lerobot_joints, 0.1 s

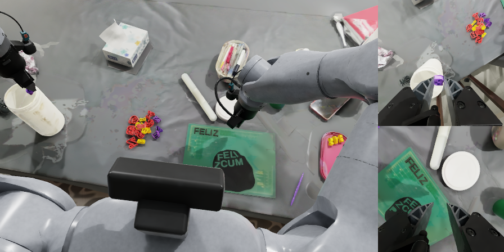R joints 21 -67 -61 -93 108 36 6, 408 -142 73, 2 5 -100, 81 -59 -1, 27. L joints -62 -44 100 -88 -76 34 -49, 364 456 232, 0 -1 -100, -61 -79 1, 19. Camera 5 -28 864, 42 5 -90, 12 -99 0
{"right_j1.pos": 20.5, "right_j2.pos": -67.5, "right_j3.pos": -61.1, "right_j4.pos": -93.2, "right_j5.pos": 108.2, "right_j6.pos": 36.2, "right_j7.pos": 6.1, "right_grip.pos": 33, "left_j1.pos": -62.0, "left_j2.pos": -44.4, "left_j3.pos": 100.0, "left_j4.pos": -88.1, "left_j5.pos": -76.4, "left_j6.pos": 33.9, "left_j7.pos": -48.8, "left_grip.pos": 22}

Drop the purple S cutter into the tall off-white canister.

{"right_j1.pos": 17.3, "right_j2.pos": -76.7, "right_j3.pos": -56.8, "right_j4.pos": -89.3, "right_j5.pos": 104.9, "right_j6.pos": 36.2, "right_j7.pos": 8.9, "right_grip.pos": 32, "left_j1.pos": -59.6, "left_j2.pos": -42.2, "left_j3.pos": 101.8, "left_j4.pos": -81.2, "left_j5.pos": -76.4, "left_j6.pos": 33.1, "left_j7.pos": -51.2, "left_grip.pos": 19}
